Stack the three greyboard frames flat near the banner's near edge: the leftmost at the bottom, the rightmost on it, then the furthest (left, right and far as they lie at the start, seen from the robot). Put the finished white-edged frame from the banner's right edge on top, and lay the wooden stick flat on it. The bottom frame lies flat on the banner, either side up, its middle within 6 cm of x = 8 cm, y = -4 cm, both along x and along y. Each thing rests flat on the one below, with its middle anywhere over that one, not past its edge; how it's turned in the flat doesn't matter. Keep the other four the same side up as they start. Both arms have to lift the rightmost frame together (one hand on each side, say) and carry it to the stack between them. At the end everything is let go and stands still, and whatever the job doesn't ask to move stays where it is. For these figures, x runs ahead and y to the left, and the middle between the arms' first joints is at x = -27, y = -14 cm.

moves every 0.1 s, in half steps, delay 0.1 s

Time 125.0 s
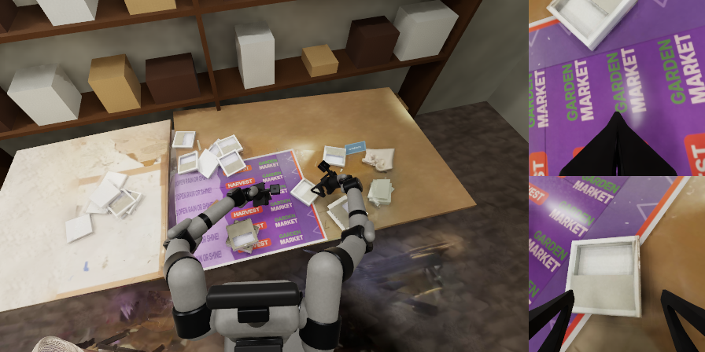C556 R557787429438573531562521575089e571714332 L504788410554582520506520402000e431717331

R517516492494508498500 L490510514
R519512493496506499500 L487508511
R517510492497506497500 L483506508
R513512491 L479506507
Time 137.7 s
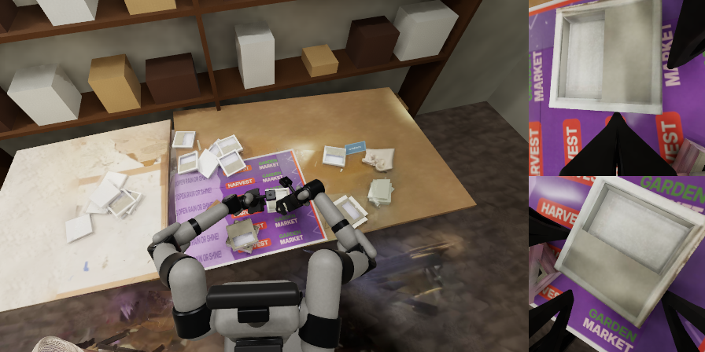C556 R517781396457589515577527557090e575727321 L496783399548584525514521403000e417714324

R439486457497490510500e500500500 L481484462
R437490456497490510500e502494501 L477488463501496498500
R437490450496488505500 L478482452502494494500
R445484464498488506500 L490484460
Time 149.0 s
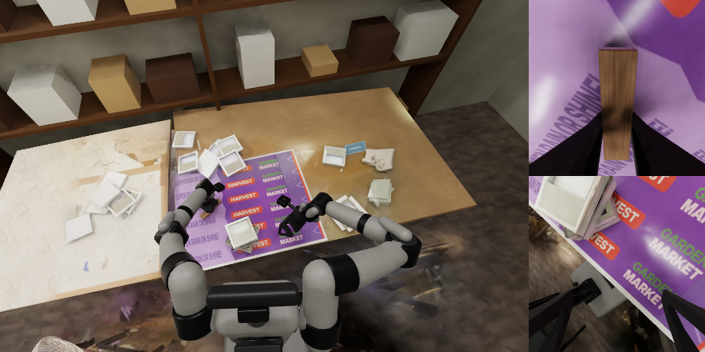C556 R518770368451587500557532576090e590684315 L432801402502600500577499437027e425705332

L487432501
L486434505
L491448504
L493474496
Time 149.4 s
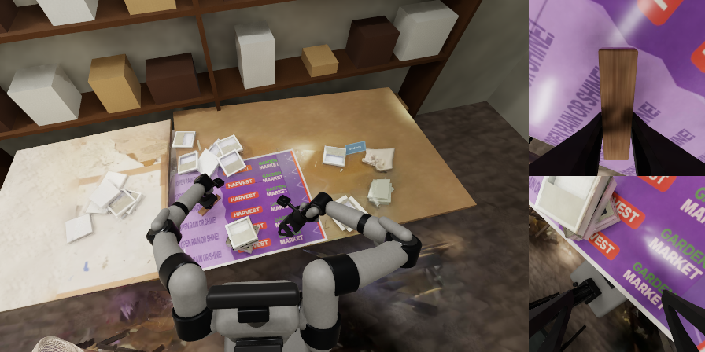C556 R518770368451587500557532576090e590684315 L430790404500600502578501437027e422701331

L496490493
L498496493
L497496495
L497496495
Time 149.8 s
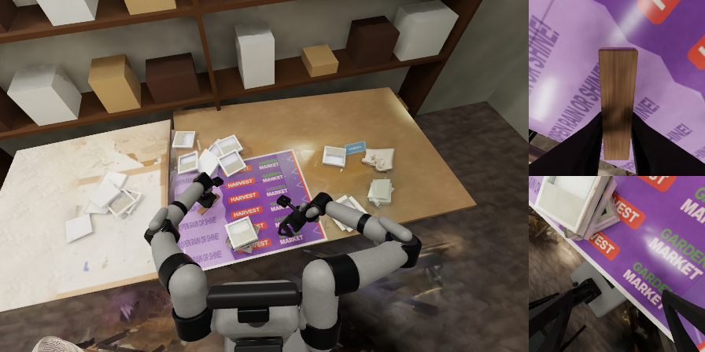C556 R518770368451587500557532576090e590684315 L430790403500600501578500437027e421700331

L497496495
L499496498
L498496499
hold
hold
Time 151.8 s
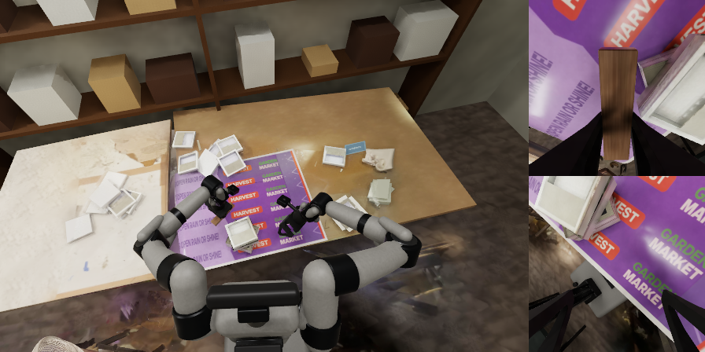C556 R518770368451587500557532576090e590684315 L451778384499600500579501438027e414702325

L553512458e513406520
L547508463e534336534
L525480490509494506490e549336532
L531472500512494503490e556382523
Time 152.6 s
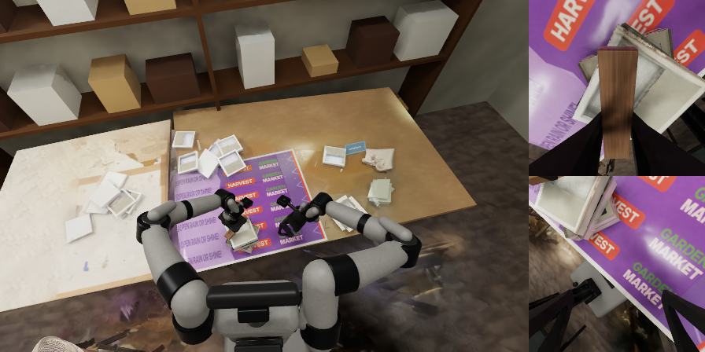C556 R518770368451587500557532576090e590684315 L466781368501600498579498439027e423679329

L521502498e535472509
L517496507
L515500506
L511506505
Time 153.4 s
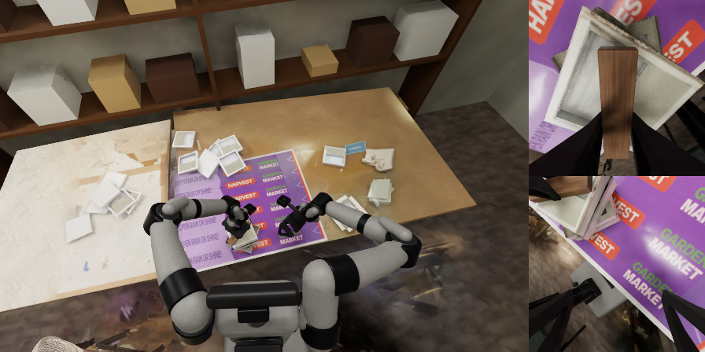C556 R518770368451587500557532576090e590684315 L469783366500600499579499438027e432673331

L506508508
L506508508e534484505
L506506508e532482505
L505500505
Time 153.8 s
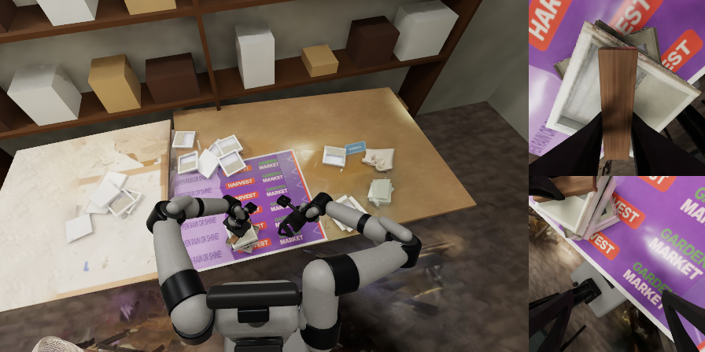C556 R518770368451587500557532576090e590684315 L470784366500600499579500439027e434671332

L503502505
L502500507
L504500507
L500500506
L498502506
L499502504
L499500504
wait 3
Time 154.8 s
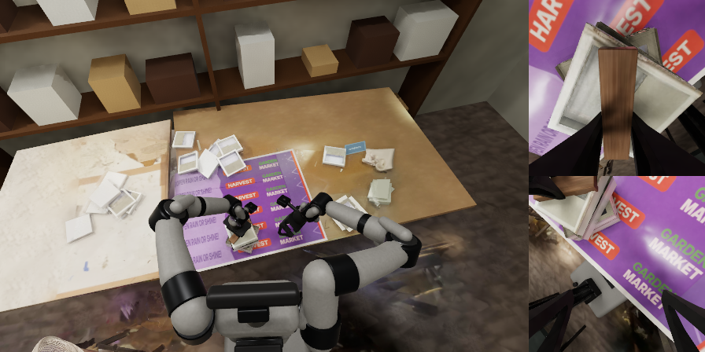C556 R518770368451587500557532576090e590684315 L470784367500600500579500439027e436670332

hold
L502502501500502500514
hold
L502500501500500500496
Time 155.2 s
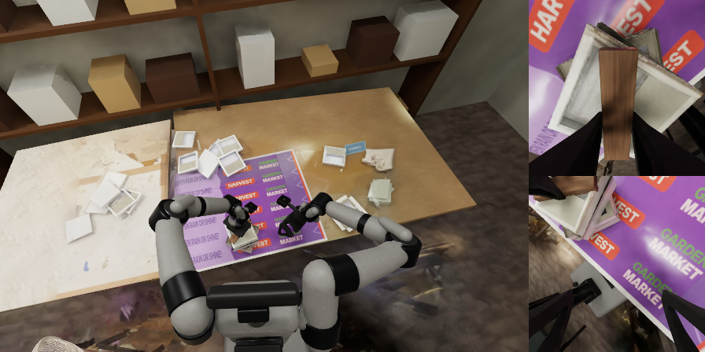C556 R518770368451587500557532576090e590684315 L469784367500600500579500439038e436670332

L503500497500500500488
L503500497500500500493
hold
hold
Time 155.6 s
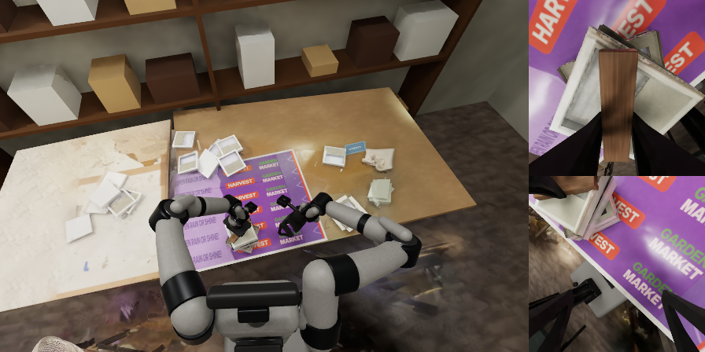C556 R518770368451587500557532576090e590684315 L470784367500600500579500439028e436670332

hold
L501500498499500502511
L501498498499500502511
L501500498498500499508
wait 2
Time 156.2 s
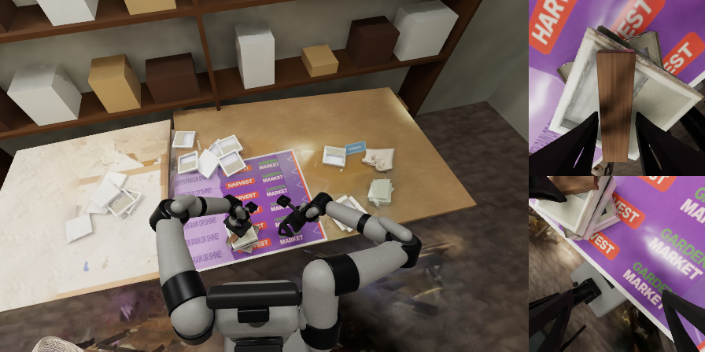C556 R518770368451587500557532576090e590684315 L470784367500600500579501439038e436671332

hold
hold
L500494500500500500512
L500488500500500500512
L496470499500500500514
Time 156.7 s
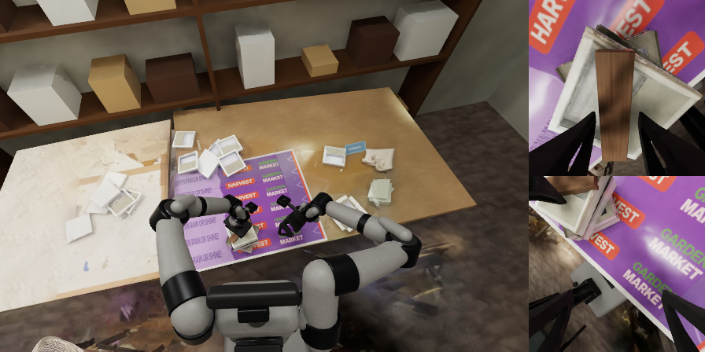C556 R518770368451587500557532576090e590684315 L470784367500600500579500438049e436669331

L494452498500500500509e511448482
L471442500502500501507e502434471
L448440500
L443452495
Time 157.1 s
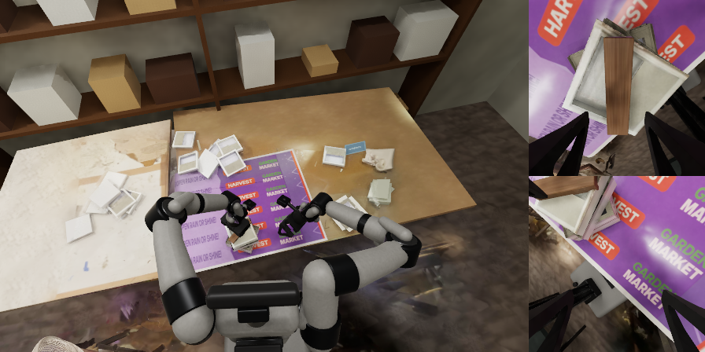C556 R518770368451587500557532576090e590684315 L467774366501600499578499438059e436661328

L437466497
L450478495
L462482494
L468486495
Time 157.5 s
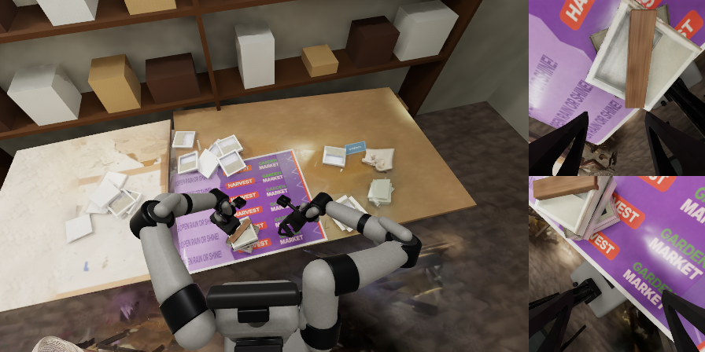C556 R518770368451587500557532576090e590684315 L458769365501600500579500438059e431655322

L472488496
L478490496
L481492495
L483494495e480500488
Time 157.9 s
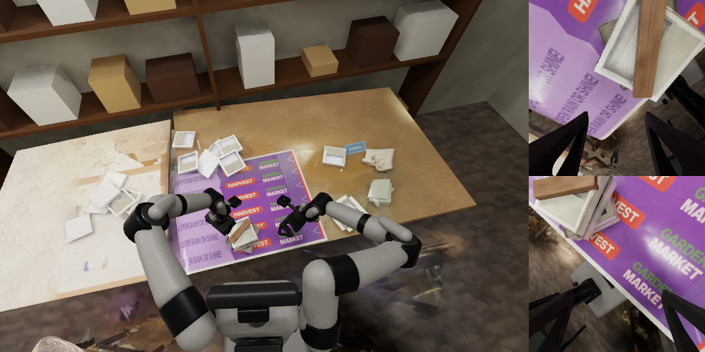C556 R518770368451587500557532576090e590684315 L454767365500600501579500438059e429654320

L485494496e480502490
L487494501
L486496498
L486496498
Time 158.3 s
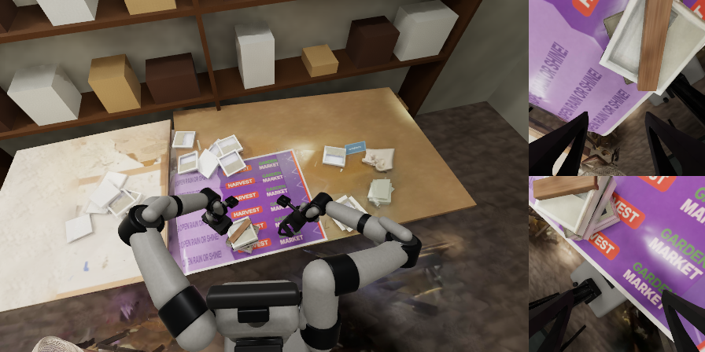C556 R518770368451587500557532576090e590684315 L452766364500600500579500438059e427653318

L490498497
L494498498
L496498499
L497498497
L496498499
L496498499
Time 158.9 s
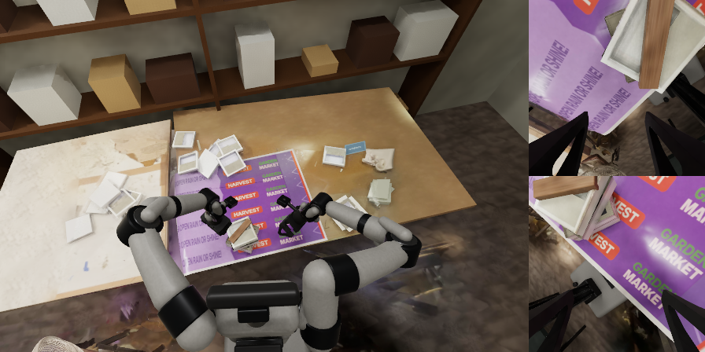C556 R518770368451587500557532576090e590684315 L451766364500600500579500438059e427653318

hold
hold
hold
hold
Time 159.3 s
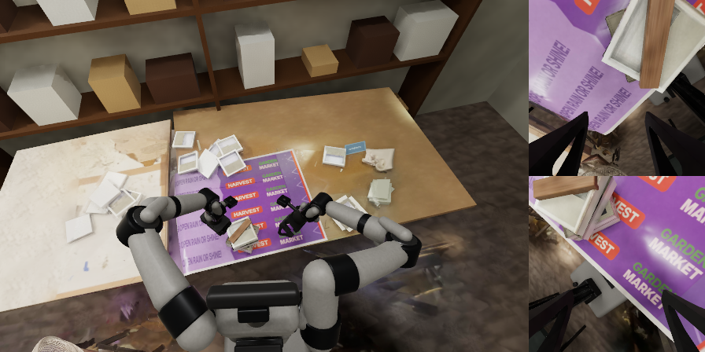C556 R518770368451587500557532576090e590684315 L451765364500600500579500438059e426653318

hold
hold
hold
hold
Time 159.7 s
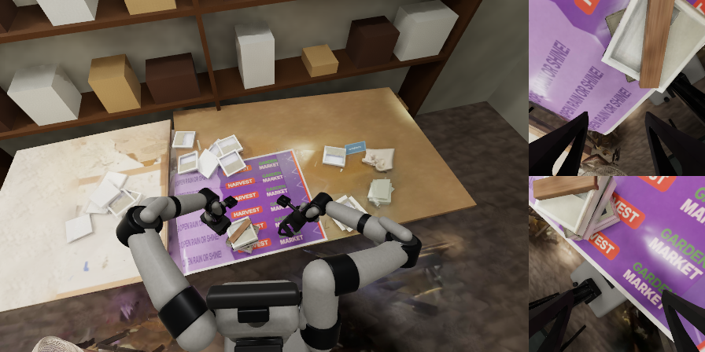C556 R518770368451587500557532576090e590684315 L451765364500600500579500438059e426653318

hold
hold
hold
hold
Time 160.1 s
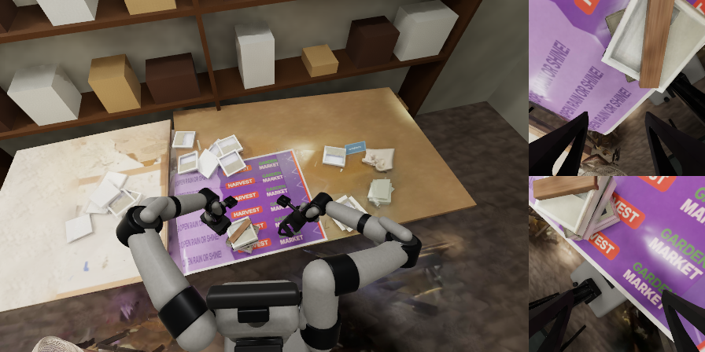C556 R518770368451587500557532576090e590684315 L451765364500600500579500438059e426653318

done
